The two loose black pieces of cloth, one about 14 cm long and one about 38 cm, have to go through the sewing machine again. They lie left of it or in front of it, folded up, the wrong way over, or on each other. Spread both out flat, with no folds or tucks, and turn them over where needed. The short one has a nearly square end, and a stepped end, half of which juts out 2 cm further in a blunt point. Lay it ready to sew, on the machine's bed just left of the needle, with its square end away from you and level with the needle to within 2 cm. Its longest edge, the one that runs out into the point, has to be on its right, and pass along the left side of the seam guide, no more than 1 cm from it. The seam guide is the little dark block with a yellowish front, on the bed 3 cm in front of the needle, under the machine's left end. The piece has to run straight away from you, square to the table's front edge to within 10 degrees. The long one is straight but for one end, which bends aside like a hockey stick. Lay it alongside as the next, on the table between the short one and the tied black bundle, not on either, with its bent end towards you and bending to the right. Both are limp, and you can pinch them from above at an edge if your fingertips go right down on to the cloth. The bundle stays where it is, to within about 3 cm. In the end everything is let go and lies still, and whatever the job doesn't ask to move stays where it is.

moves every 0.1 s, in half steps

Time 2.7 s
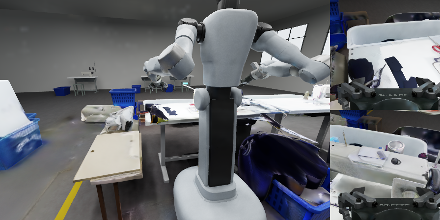C518 R659546556465559572589499545102e678505412 L492548525508558581600496493102e515497380

L516524506496524504489
L530550511492548510489
L528566511490556512481
L530568509490556510487e357474561
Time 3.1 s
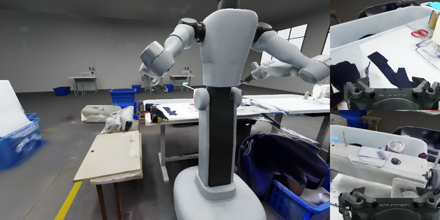C518 R659546556465559572589499545102e678505412 L500558528533563570590502456082e492493389

L528568509488556512482e363474577
L528568507488558512488
L528564509490556510481
L526566509490556512487
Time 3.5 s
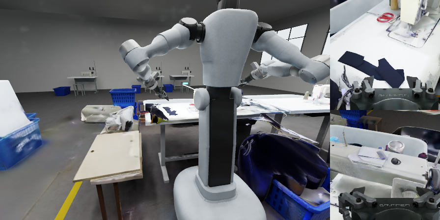C518 R659546556465559572589499545102e678505412 L506569530551570551567505426065e471490406

L528566509490556512481
L526566509488556512487
L524568508488556514481
L522566510490556514487
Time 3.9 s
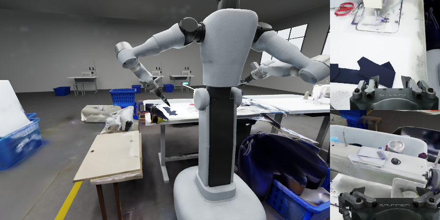C518 R659546556465559572589499545102e678505412 L513582532559578522530504405043e457489433

L524562512492550510484
L524560516492544508489
L512566510494524504493
L504570510
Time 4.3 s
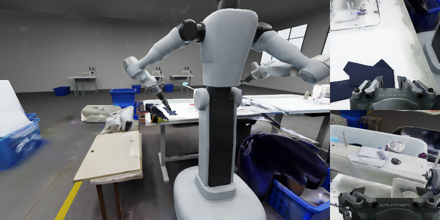C518 R659546556465559572589499545102e678505412 L517597534558581503505501400030e461504448

L496548496e506512510
L500516498e498496506
L496500504
hold
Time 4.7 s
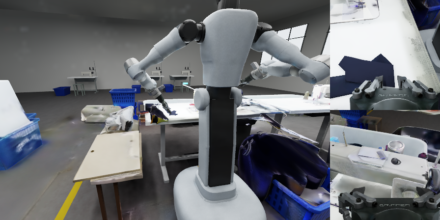C518 R659546556465559572589499545102e678505412 L517599534558581503505500400030e462505448

hold
hold
L502504498
L504508496
L506510494
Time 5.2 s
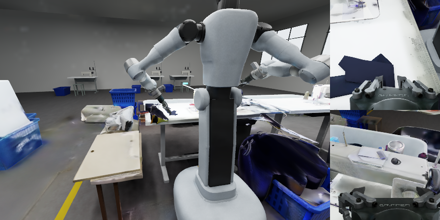C518 R659546556465559572589499545102e678505412 L517600533558581504505500400030e462505448

L506510494
L502508496
L500508498e496494502
L500508498e494492502
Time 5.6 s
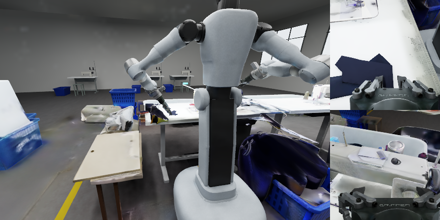C518 R659546556465559572589499545102e678505412 L518601533559581503505500400030e462505449

L498506500
L498506500
L498508500
L500500500
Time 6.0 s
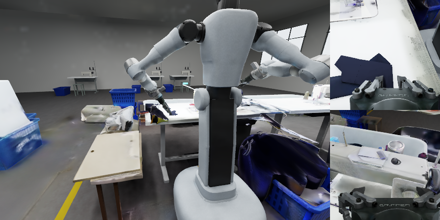C518 R659546556465559572589499545102e678505412 L518602533559581503505500400029e462505449

hold
hold
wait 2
L498498500
L496494500
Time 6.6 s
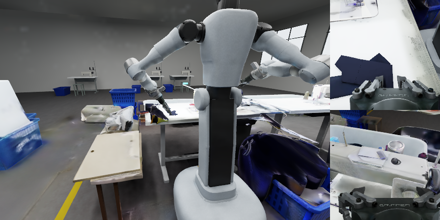C518 R659546556465559572589499545102e678505412 L518601533558581503505500400029e461505449

L496496500502500500471
L498498500502500500471
L500498500500500500482
L500496502500500500492
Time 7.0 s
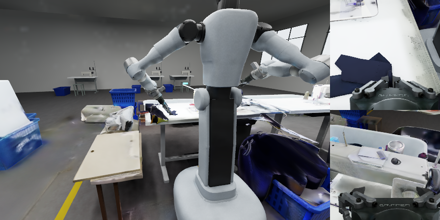C518 R659546556465559572589499545102e678505412 L518601533558581504506501400009e461503448

L500498502500500500493
L500498502500500500493
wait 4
L506454496
L510408494
L514390494
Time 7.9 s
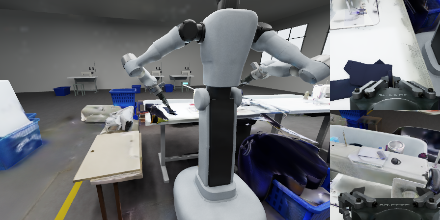C518 R659546556465559572589499545102e678505412 L518589532558581504507500400009e458498447

L522394490
L541412473502506500492
L555426463504508500492
L577444445504510498492
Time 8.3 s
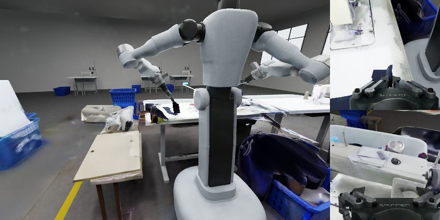C518 R659546556465559572589499545102e678505412 L528571526558581504503502400009e453486443

L585454438506510500492
L591464434506510498492
L593470434506510498492
L591492434506508500492
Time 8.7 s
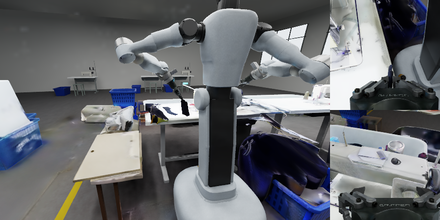C518 R659546556465559572589499545102e678505412 L543567515558582504499506400009e452482440

L593508432506504498492
L591526432506502496492
L585538438506502498492
L557558463510502498492e527552469
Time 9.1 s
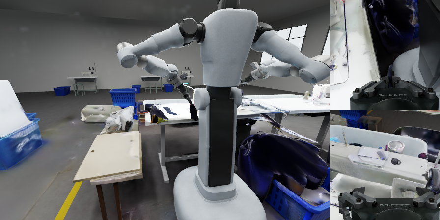C518 R659546556465559572589499545102e678505412 L559573504558581509497513401009e454487436

L530572489514500496492
L506552498508498498492
L498522494
hold
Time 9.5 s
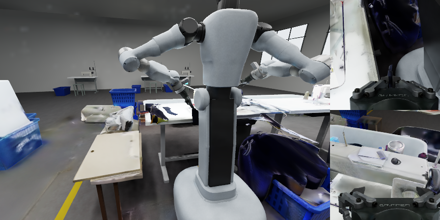C518 R659546556465559572589499545102e678505412 L561581503559580513497518402009e457491433

hold
hold
hold
hold
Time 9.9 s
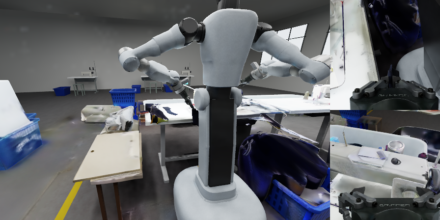C518 R659546556465559572589499545102e678505412 L561581503559580513497518402009e457491433

hold
hold
hold
hold
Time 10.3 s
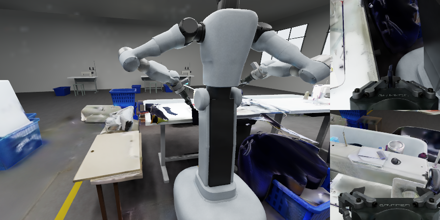C518 R659546556465559572589499545102e678505412 L561581503559580513497518402009e457491433

hold
hold
hold
hold
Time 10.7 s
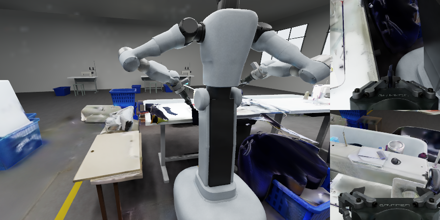C518 R659546556465559572589499545102e678505412 L561581503559580513497518402009e457491433

hold
hold
hold
hold
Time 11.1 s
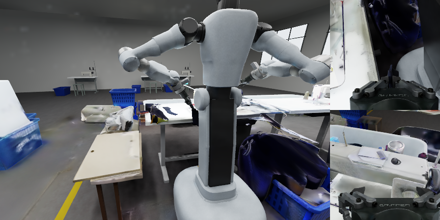C518 R659546556465559572589499545102e678505412 L561581503559580513497518402009e457491433

hold
hold
hold
hold
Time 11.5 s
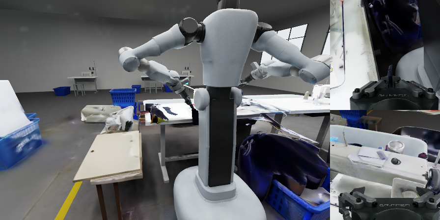C518 R659546556465559572589499545102e678505412 L561581503559580513497518402009e457491433

hold
hold
hold
hold
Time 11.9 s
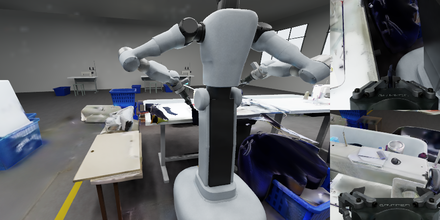C518 R659546556465559572589499545102e678505412 L561581503559580513497518402009e457491433

hold
hold
hold
hold
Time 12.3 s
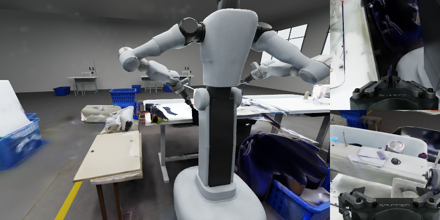C518 R659546556465559572589499545102e678505412 L561581503559580513497518402009e457491433

hold
hold
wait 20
L503502540512500500492
L508504578524500500492
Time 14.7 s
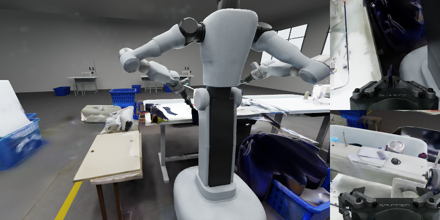C518 R659546556465559572589499545102e678505412 L561581508559579517497524403009e458494433

L510508596530498499492
L510512594528498499492
L510522588520500500492
L510530588516500500492
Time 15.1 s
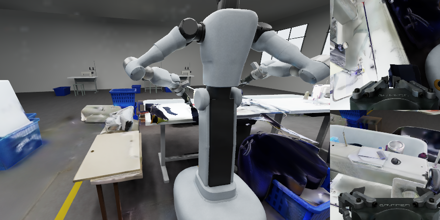C518 R659546556465559572589499545102e678505412 L564584527559574532497541409009e464505436

L508538588514500500492
L508540586514498498492
L506540584510498500492e545558527
L505540576506498500492e545554533
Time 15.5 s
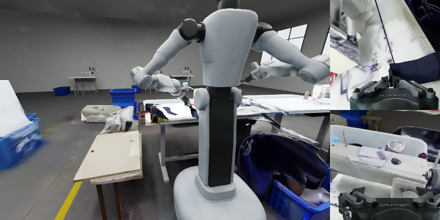C518 R659546556465559572589499545102e678505412 L566592544560571538497549413009e472516442

L505536570
L501538564
L503532556
L503530550
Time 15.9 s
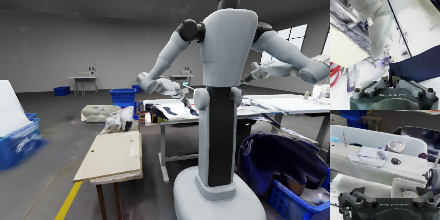C518 R659546556465559572589499545102e678505412 L567598557560570539498550414009e478523450

L503524536
L501520526
L502510512
L502502504
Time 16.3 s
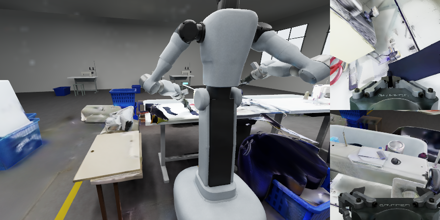C518 R659546556465559572589499545102e678505412 L567601561560570539498550413009e481526454

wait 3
L508500498
L512500496
L510500496
L506498498
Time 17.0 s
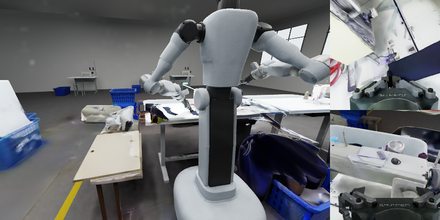C518 R659546556465559572589499545102e678505412 L568601561559570539498550413009e481526454

L504498500
L504498500
hold
hold
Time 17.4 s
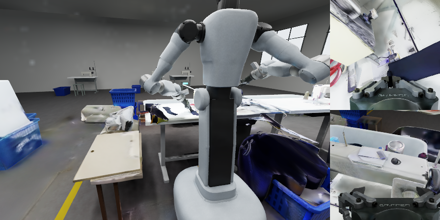C518 R659546556465559572589499545102e678505412 L568601561560570539498550413009e481526454

hold
L500498500500500500514
L500496500500500500510
L500496500500500500507
hold
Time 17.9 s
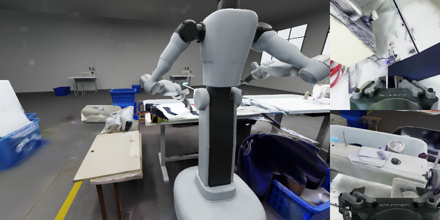C518 R659546556465559572589499545102e678505412 L569600561560570539498550413018e481526454

L484476496
L472454493
L432460499492490502500
L404480500482482500500
